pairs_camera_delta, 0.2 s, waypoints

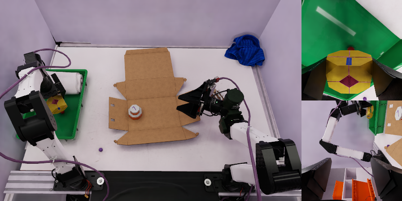R 118 4 843, -91 -34 22, 0 54 84, 72. L -444 -4 1004, -18 29 94, 82 -49 31, 72. Camera 943, 0 -52 -85

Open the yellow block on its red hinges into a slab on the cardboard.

R: position x=+0 y=+0 z=+0 rotation rx=+0.0 ry=-0.1 rz=+0.0 grip=+1 | L: position x=+0 y=-7 z=-7 rotation rx=+1.5 ry=-0.3 rz=+0.2 grip=-41
